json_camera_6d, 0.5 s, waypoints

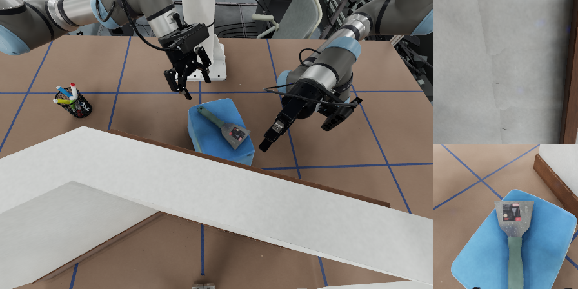R -54 -169 572, 36 67 64, -63 69 -36, 88. L 105 2 403, -66 74 -14, -9 -27 -96, 87. Camera 703, 5 -42 -91
{"right": {"position": [-0.054, -0.169, 0.572], "rotation": [0.683, 0.278, -0.676, -0.633, 0.687, -0.358], "gripper": 0.088}, "left": {"position": [0.105, 0.002, 0.403], "rotation": [0.748, 0.619, -0.241, -0.089, -0.266, -0.960], "gripper": 0.087}}

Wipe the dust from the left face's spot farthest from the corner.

{"right": {"position": [-0.054, -0.169, 0.572], "rotation": [0.688, 0.273, -0.673, -0.628, 0.688, -0.363], "gripper": 0.088}, "left": {"position": [0.100, -0.004, 0.405], "rotation": [0.748, 0.619, -0.240, -0.089, -0.266, -0.960], "gripper": 0.088}}
